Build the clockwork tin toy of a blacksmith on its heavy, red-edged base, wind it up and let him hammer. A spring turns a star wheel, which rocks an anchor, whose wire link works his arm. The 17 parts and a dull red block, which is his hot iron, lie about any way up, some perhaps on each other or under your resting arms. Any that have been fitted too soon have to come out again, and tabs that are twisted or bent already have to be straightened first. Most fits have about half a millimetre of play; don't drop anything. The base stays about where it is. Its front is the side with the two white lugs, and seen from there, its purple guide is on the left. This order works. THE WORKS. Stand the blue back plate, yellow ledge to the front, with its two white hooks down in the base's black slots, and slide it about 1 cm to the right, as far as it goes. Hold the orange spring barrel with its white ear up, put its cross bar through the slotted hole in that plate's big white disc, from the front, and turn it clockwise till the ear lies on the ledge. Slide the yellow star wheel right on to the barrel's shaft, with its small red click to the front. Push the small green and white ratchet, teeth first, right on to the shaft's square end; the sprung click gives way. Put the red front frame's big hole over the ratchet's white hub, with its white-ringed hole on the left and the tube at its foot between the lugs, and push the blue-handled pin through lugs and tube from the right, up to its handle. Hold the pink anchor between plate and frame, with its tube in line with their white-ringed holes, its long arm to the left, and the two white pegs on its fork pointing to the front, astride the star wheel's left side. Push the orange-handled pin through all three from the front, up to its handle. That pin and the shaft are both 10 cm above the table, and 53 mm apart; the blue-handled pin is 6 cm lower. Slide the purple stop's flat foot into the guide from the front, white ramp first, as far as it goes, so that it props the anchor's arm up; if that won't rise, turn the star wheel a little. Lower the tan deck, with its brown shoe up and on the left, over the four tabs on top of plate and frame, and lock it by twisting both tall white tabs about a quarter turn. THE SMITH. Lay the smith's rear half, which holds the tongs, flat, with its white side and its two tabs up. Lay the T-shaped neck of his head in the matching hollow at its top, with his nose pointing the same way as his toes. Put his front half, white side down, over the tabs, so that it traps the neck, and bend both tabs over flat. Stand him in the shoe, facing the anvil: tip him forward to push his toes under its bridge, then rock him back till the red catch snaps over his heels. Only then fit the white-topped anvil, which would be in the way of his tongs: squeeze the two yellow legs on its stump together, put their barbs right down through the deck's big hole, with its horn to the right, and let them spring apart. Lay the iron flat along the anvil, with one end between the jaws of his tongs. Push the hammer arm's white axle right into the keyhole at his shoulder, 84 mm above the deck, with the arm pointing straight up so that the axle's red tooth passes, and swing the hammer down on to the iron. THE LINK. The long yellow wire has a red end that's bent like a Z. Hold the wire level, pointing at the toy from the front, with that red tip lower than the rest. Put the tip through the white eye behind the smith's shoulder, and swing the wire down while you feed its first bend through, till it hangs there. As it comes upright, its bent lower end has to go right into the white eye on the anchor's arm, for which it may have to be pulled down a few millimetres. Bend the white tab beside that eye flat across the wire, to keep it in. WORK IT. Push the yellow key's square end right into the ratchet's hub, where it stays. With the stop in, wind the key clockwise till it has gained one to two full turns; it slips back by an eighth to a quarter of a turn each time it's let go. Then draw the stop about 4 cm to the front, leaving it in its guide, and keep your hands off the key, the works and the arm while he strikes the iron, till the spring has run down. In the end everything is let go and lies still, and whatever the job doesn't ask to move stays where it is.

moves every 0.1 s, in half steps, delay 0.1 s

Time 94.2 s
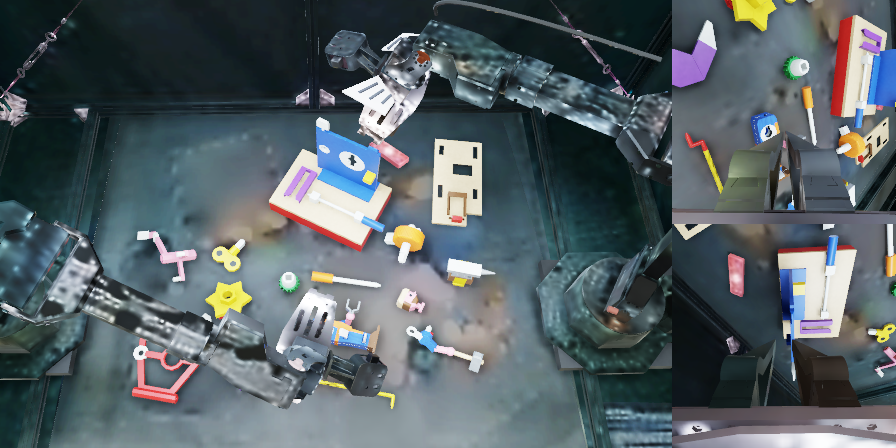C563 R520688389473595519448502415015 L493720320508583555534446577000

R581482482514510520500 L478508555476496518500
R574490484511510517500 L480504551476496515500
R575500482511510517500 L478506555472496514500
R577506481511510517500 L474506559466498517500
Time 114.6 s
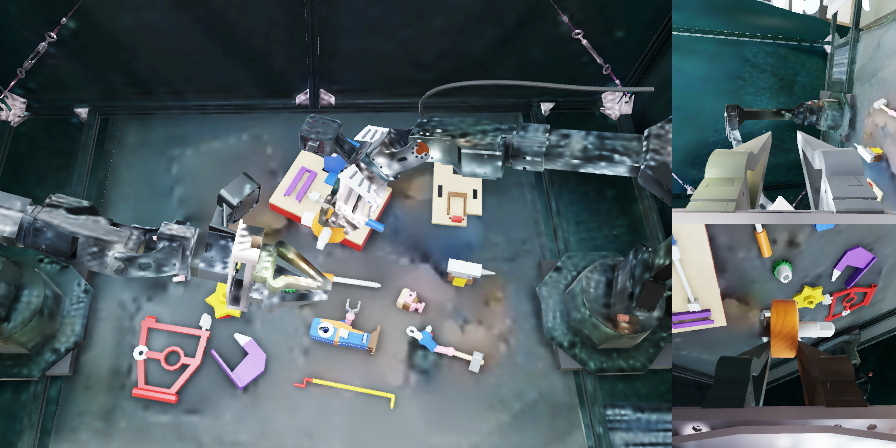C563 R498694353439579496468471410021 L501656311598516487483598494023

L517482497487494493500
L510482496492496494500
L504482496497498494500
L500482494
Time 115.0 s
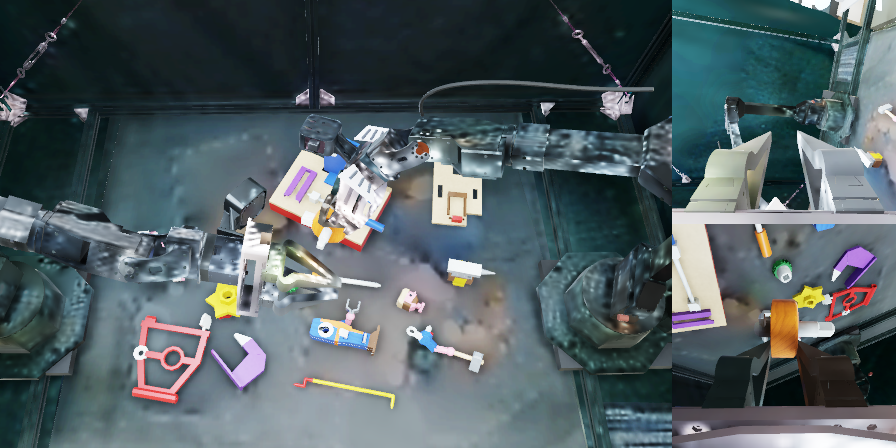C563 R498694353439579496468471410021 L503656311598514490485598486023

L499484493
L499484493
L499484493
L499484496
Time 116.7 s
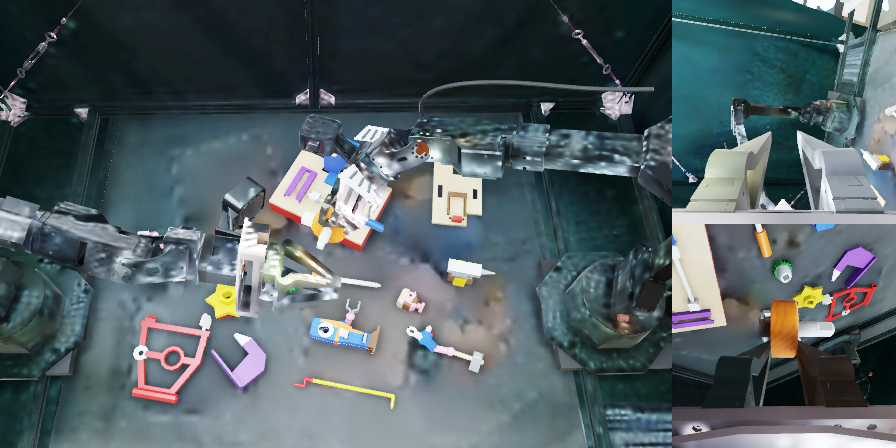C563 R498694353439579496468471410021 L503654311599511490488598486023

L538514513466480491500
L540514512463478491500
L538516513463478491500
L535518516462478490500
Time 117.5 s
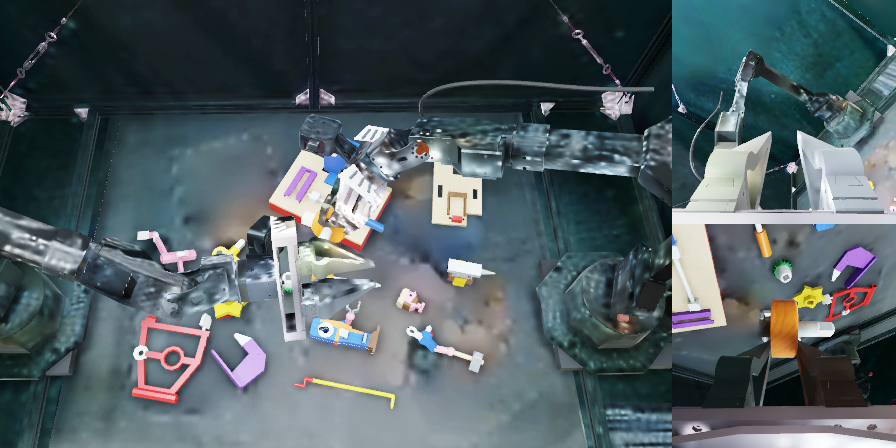C563 R498694353439579496468471410021 L513659317599500514508584446023

L520532523466474486500
L517534523466474486500
L511536523469474486500
L508538523469472486500
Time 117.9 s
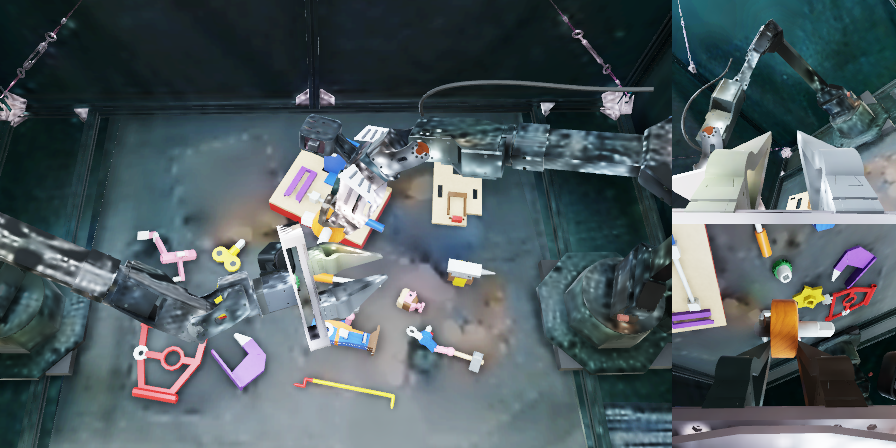C563 R498694353439579496468471410021 L516664321595496530525570433023

L504540524469472483500
L500544525470470481500
L493546524472470480500
L488546525475470480500
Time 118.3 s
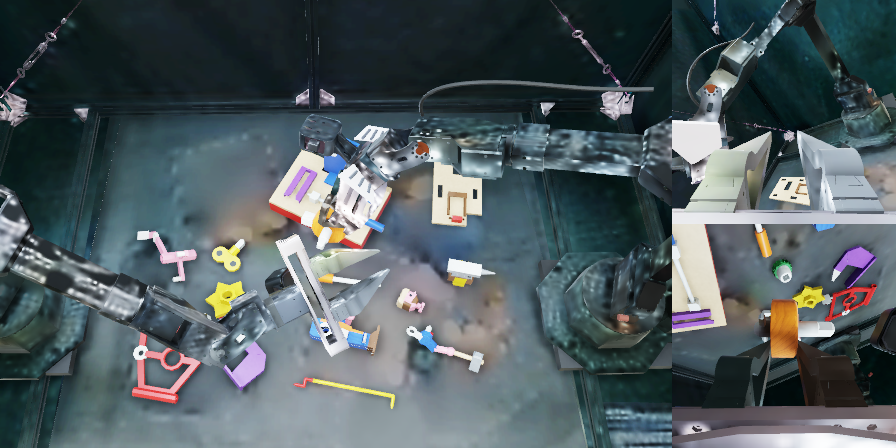C563 R498694353439579496468471410021 L516672326587493548544553428023

L483548522476470479500
L479548521478468477500
L473550518480468477500
L469550517482468476500
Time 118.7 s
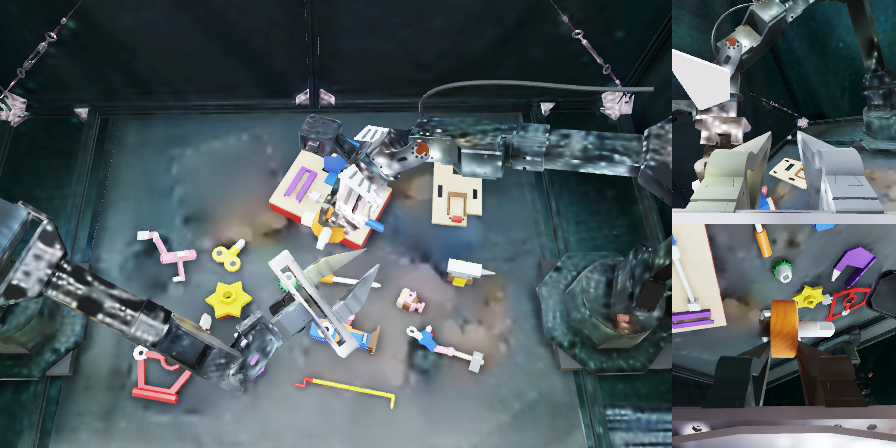C563 R498694353439579496468471410021 L513680330575491565564536432023

L462550515485468473500
L456550512487466473500
L452546508493468473500
L456540504496474476500
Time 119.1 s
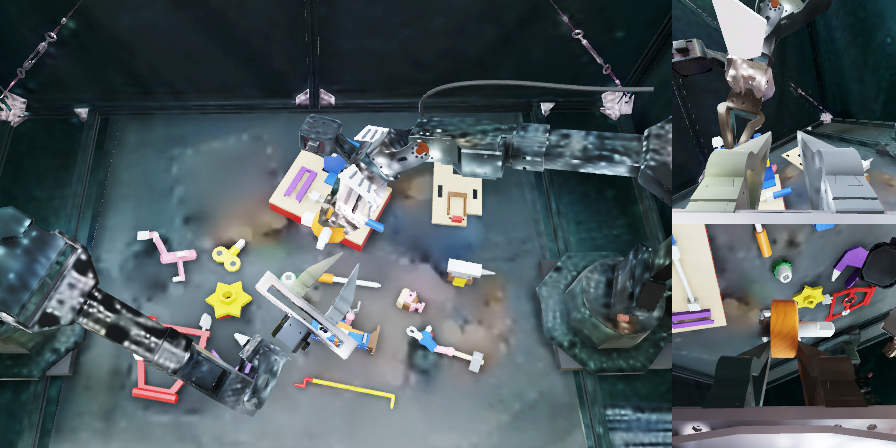C563 R498694353439579496468471410021 L506689333558486580581520444023

L460532503496478479500
L467526501497482483500
L473520498500486486500
L479516498500490489500
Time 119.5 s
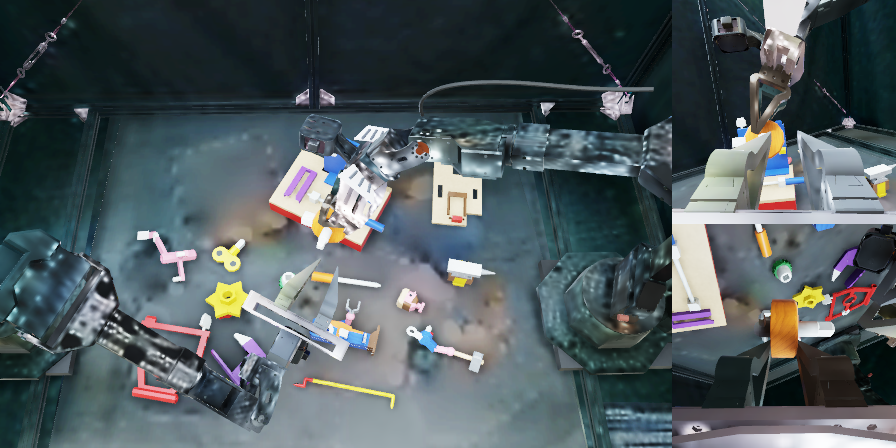C563 R498694353439579496468471410021 L500694334546482587589510455023

L482512498499492490500
L484512498500494492500
L486512497500494492500
L486512497500494492500
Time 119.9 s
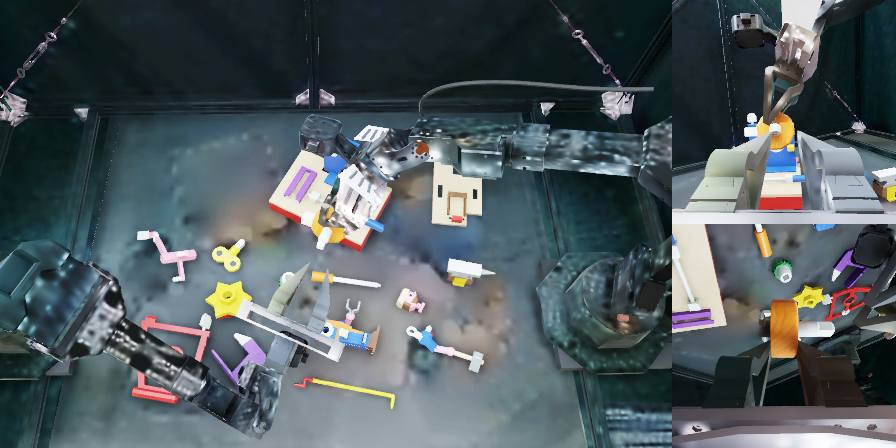C563 R498694353439579496468471410021 L496697333539479590592506461023

L487510498500494492500
L492506497499498493500
L497504500
hold
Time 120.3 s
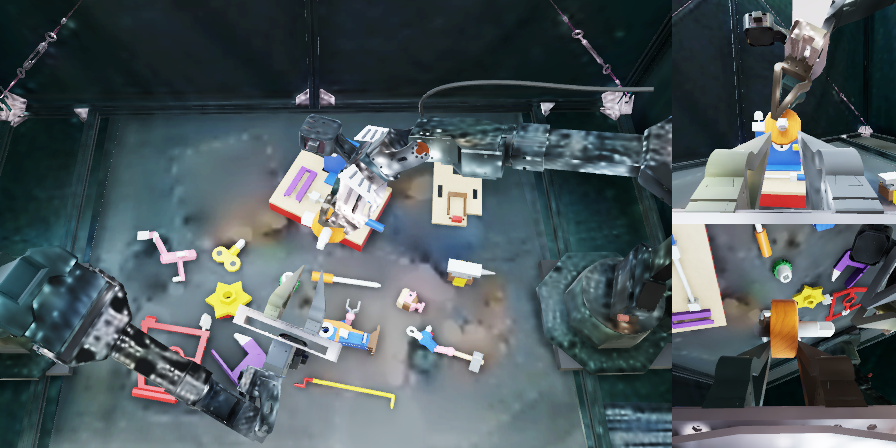C563 R498694353439579496468471410021 L494698333536477591593503464023

hold
hold
hold
hold
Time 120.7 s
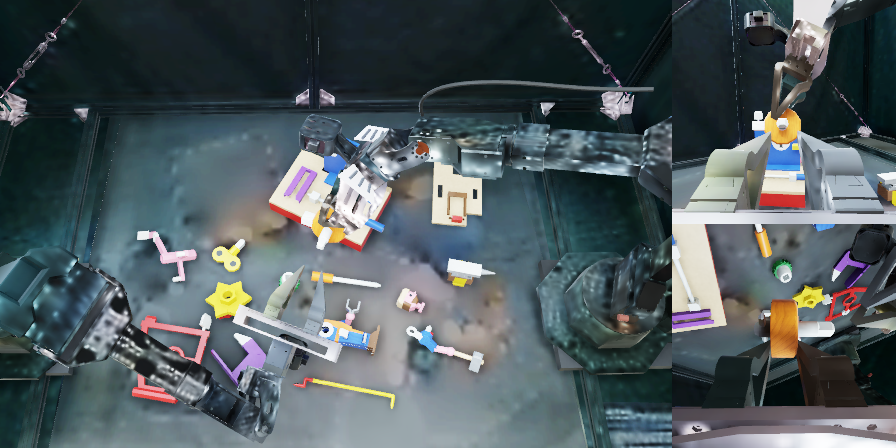C563 R498694353439579496468471410021 L494698333536477591593502464023

hold
hold
L507498513499498501500
L513498527
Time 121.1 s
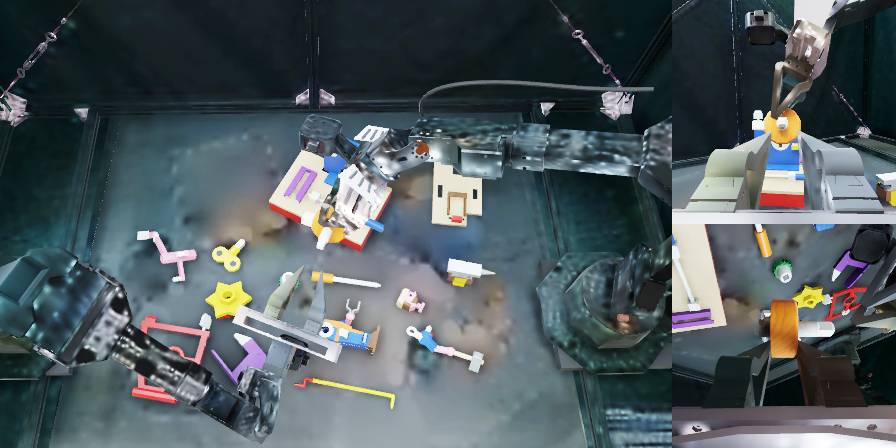C563 R498694353439579496468471410021 L494698333536478591593501463023

L515496533
L515494538
L512494535
L510494530500496500500
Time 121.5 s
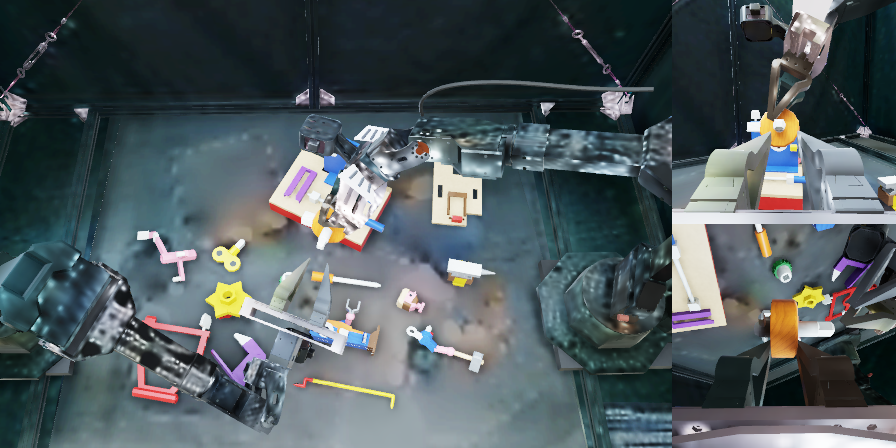C563 R498694353439579496468471410021 L496698336536478591593501463023

L507492524
L507492524
L507494524
L507492527
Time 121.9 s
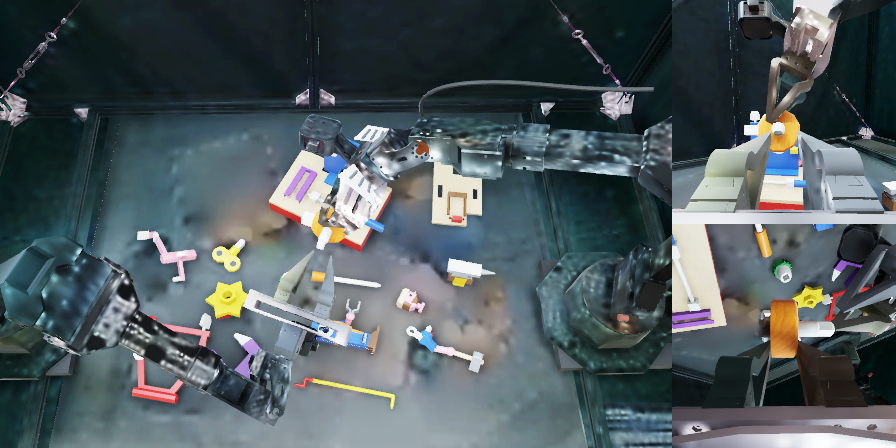C563 R498694353439579496468471410021 L498698339535478591593501464023

L505494523
L504492518
L501492513
L500492511
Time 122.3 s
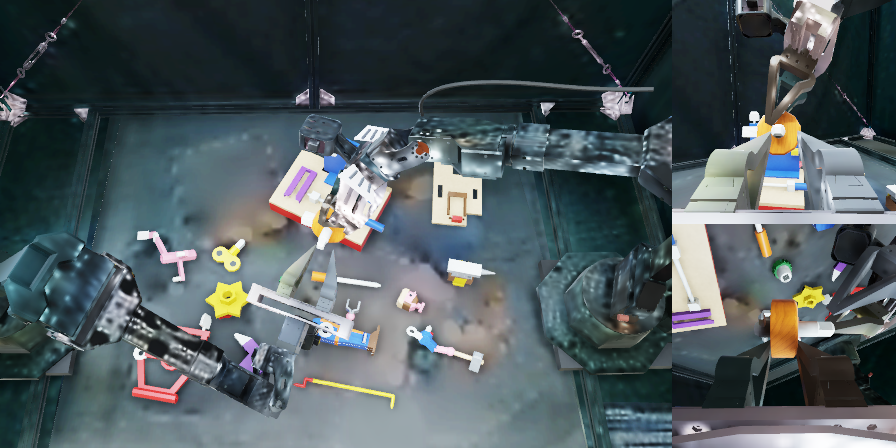C563 R498694353439579496468471410021 L498698341535479591593501464023

L500492511
L500492511
L500494508
L500494506
L500494503
L500494500
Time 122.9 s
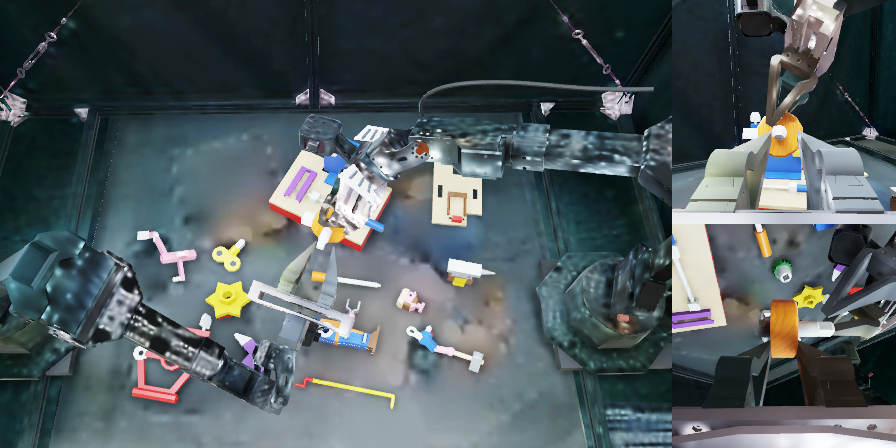C563 R498694353439579496468471410021 L498697342535478591594502465023

L500494500
L500496500
hold
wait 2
L500500500500500500477
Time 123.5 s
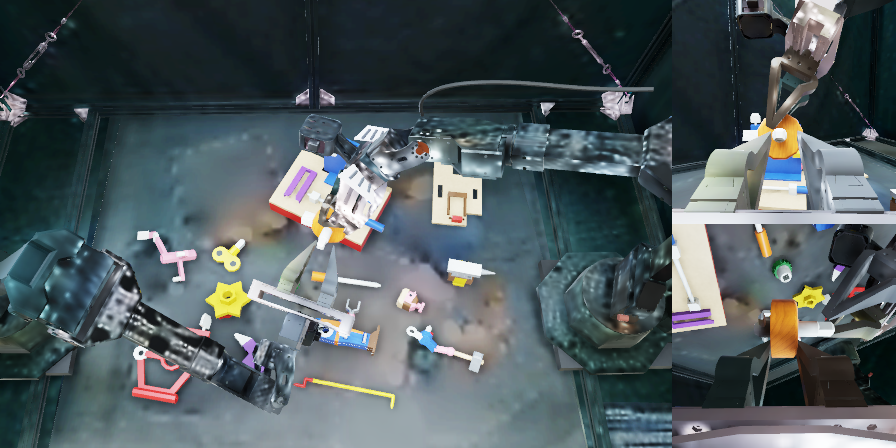C563 R498694353439579496468471410021 L498697342534478591594501465023

L500500500500500500477
L503498497500502500489
L504498496500502500491
L504498499500502500492
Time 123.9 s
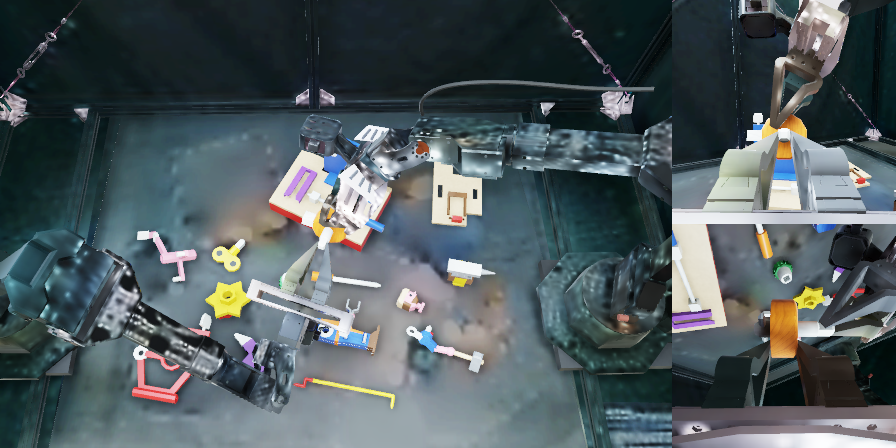C563 R498694353440580496468471410021 L498697343533479592594501466009

L503498497500502500492
hold
L503498497
L503498497
L503498497
L503498497
L503498497
L503498497
L503498497
L504498496
L503498497
L503498497
L503498497
L503498497
L503498497
R497500500500502503514 L504498496
R499502499500502503512 L503498497
R499500499499502501509 L503498497
R506506497
R506506497
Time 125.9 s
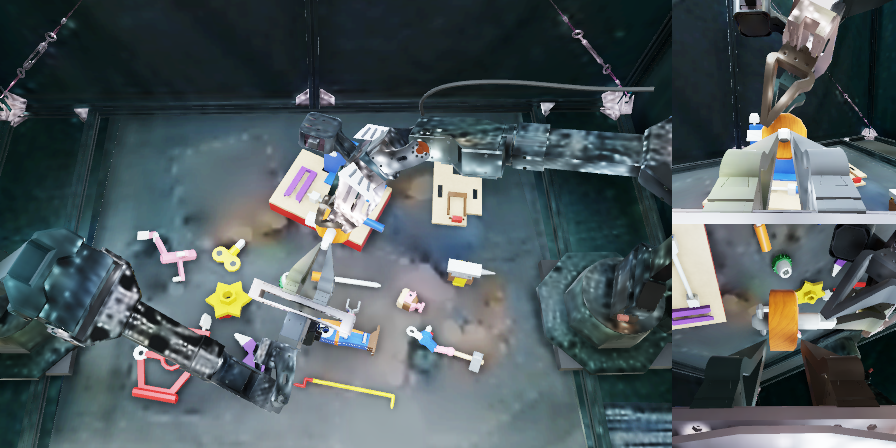C563 R497694353438578497468471410032 L499697342535479591593501465009

R506506497
R504504499
hold
hold
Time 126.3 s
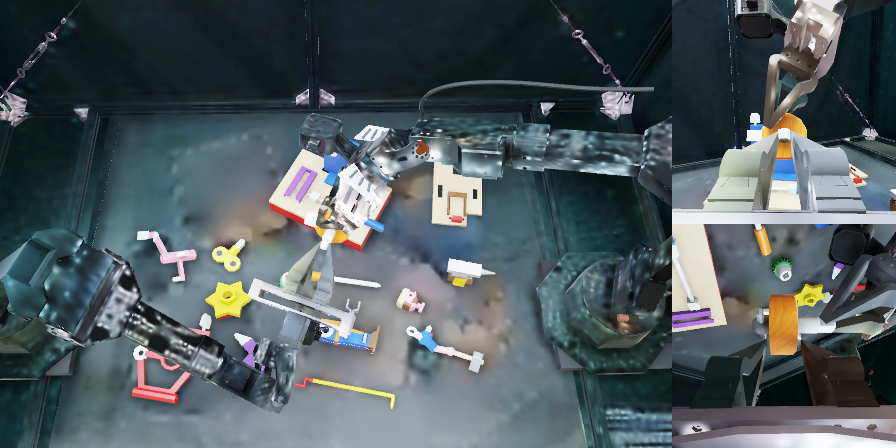C563 R497694353439579496467470410032 L499697342534479591594501465009

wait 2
R518476502
R537452503
R530458504
R541470524506506500500
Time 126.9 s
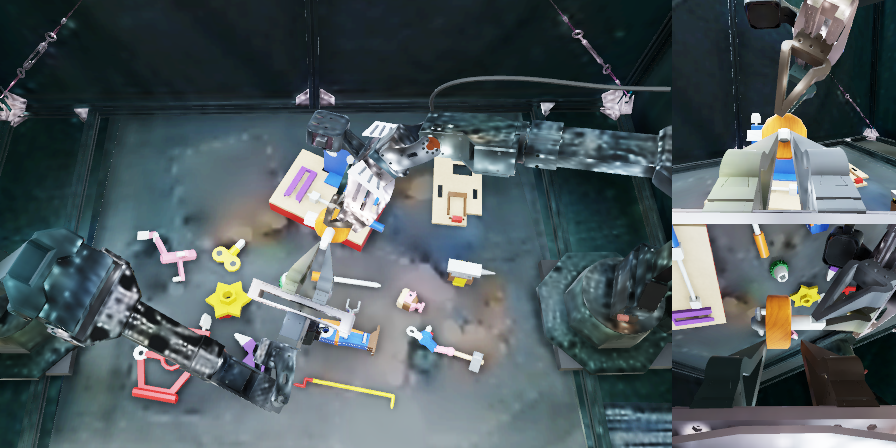C563 R501690352439579496469471410032 L498697343534479592594501465009

R552476539508510500500
R563474550510512499500
R567482554511514497500
R570492557511516497500
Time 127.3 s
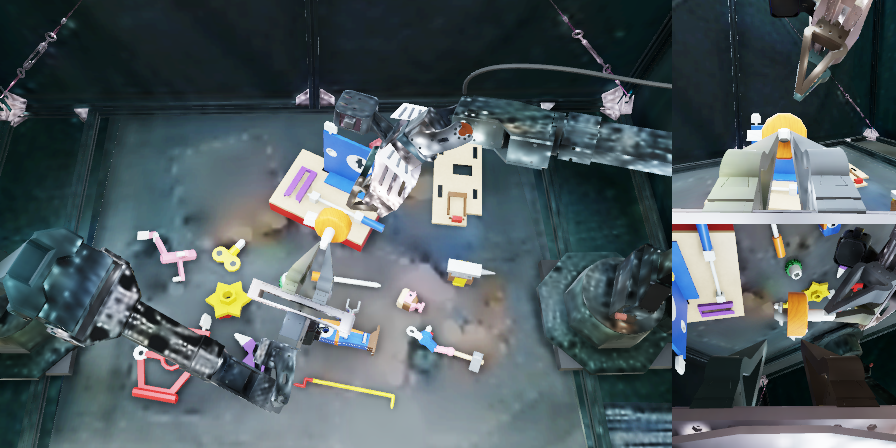C563 R510684357439579502465475410032 L498697343534479592594501465009

R572496556514518497500
R551502543509514497500
R552502539509512497500 L501472510503502509491
R560504541511514497500 L501446518504506516491
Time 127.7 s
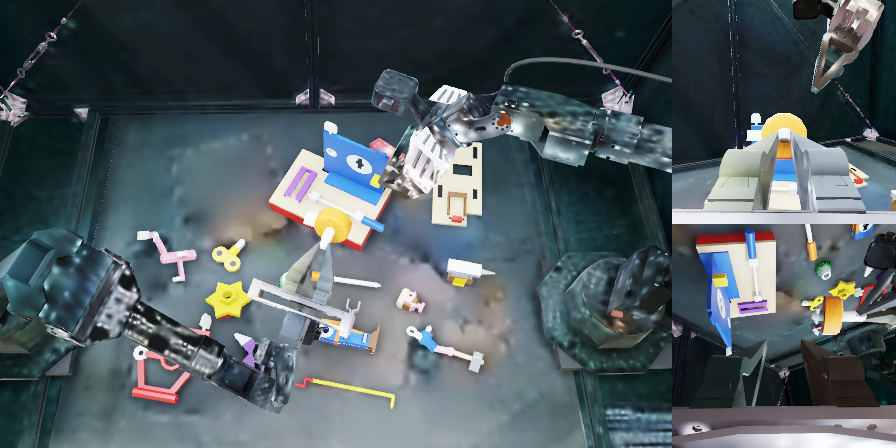C563 R521683364440579513458482411032 L499696342534479591594502465009

R572504550514518497500 L500426528507508518491
R552506539510514496500 L498446527506504514491
R553508534510514496500 L494446528507504516491
R563512536511516494500 L491440525510506518491
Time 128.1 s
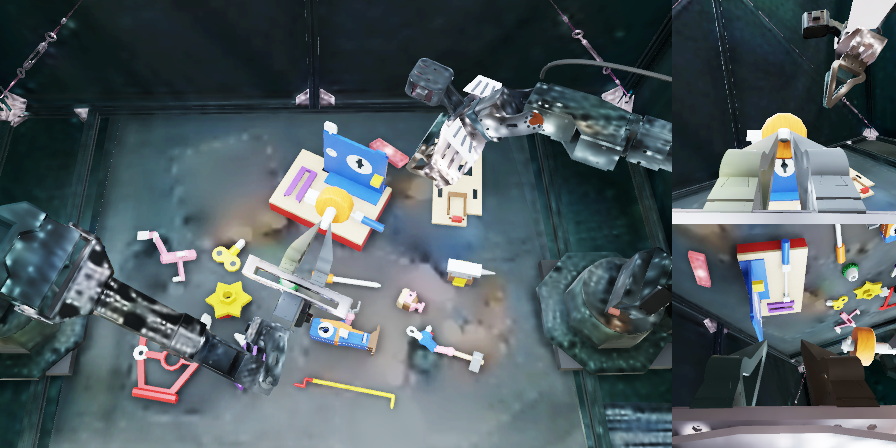C563 R531682370442578523451489414032 L499685346540480590592512462009

R576512540511518494500 L488428531511508520491
R555510533509514494500 L491450525508504514491
R554512529509514494500 L488452525511504517491
R559516526510514493500 L483444525513506521491
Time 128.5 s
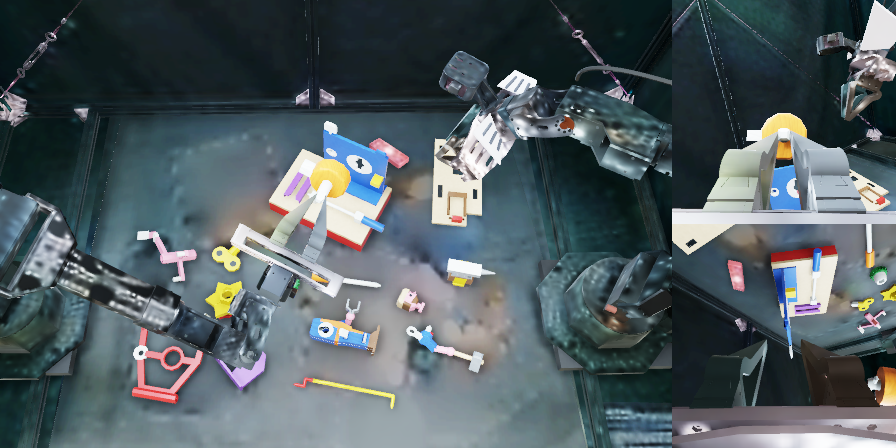C563 R542682375445577533444496417032 L497674350545479587589523460009

R570516532511518494500 L479432530515506524491
R549514527507514496500 L484454521511504514491
R522512517501508496500 L481460521514506517491
R504512510 L477454522521506524491
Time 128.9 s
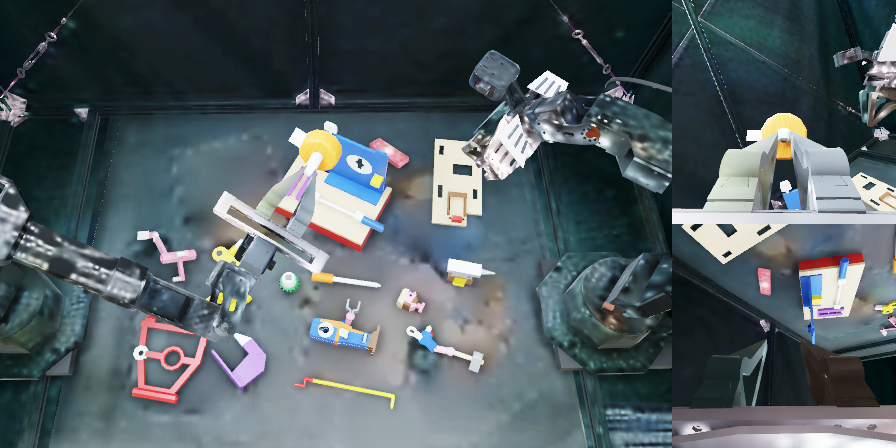C563 R552683378449575542438502421032 L494663353550478584584535459009

R501512507 L477454522520506523491
R501512507 L481462524522504526491
R501512507 L486474523527506530491
R500510506 L500504520531506531491
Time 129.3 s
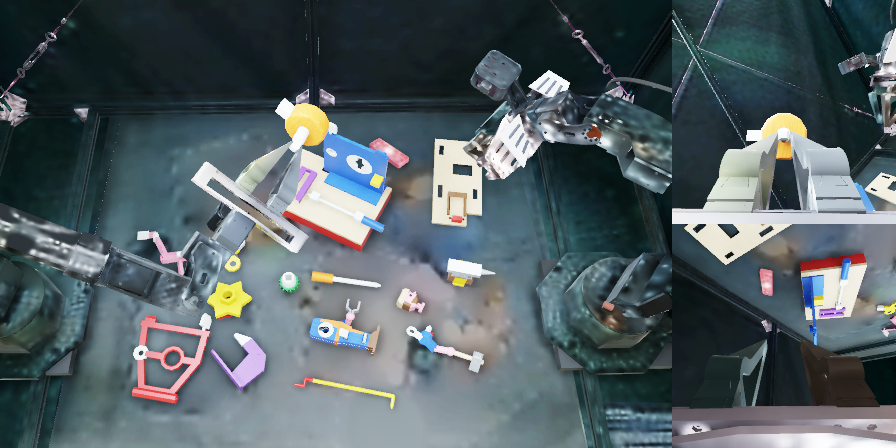C563 R552683378450576542438502422032 L489653357556475579577551461009

R499506504 L515530519532504533491
R500504503 L534564514531504537491
L542584512529504538491
L537578509521502530491
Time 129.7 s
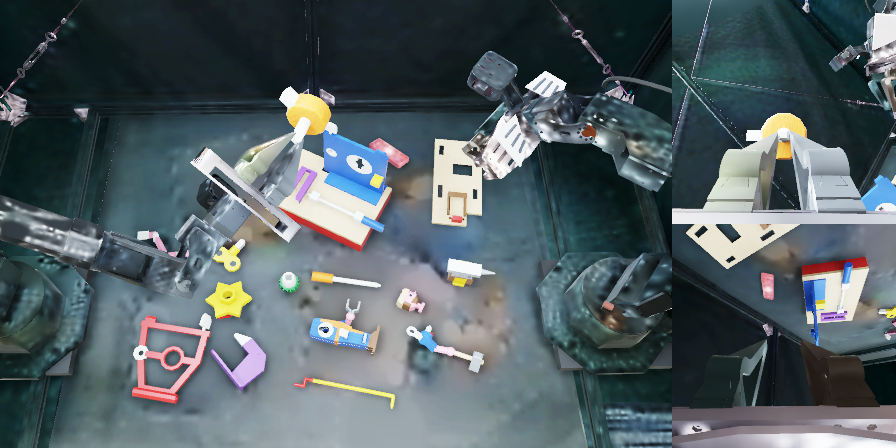C563 R552684379451577541437502422032 L491656360563472573566569469009

L532582510520504528491
L534588509521504530491
L531588512518504530491
L530590513518504530491
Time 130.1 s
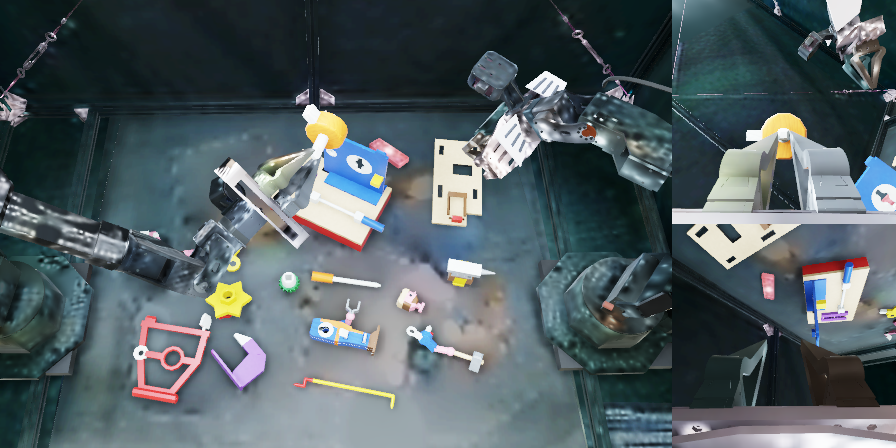C563 R552684379451577542437502422032 L496666361568473568555580476009

L527596513518504533491
L524596513518504533491
L520600514517504531491
L517604514517506531491
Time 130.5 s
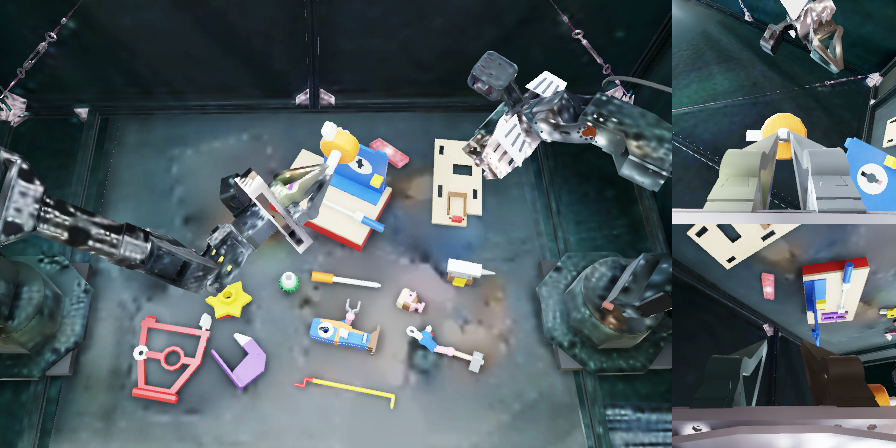C563 R552684379451577542437502422032 L500678363574477563542589483009

L514604514515506533491
L508604514515506533491
L504608513514506534491
L503610514512506533491
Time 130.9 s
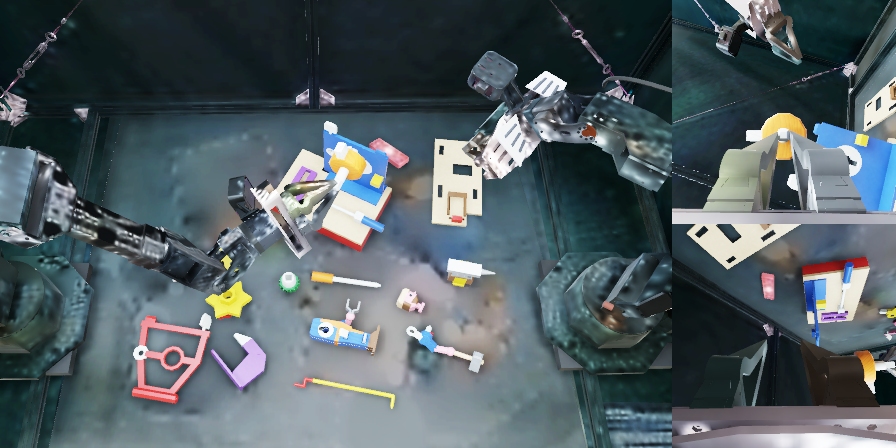C563 R552684379451577542437502422032 L503692365580484558527596490009

L500582511510504524491
L496580510508504523491
L494582508507506524491
L491586511508506526491
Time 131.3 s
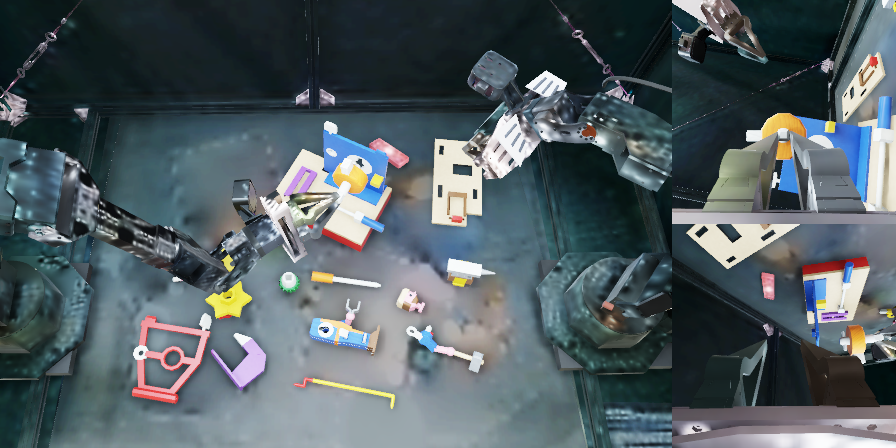C563 R552684379451577542437502422032 L504703366583490554516599494009

L490578513507504524491
L491566508506502520491
L497550514503500514491
L500538520503500511491
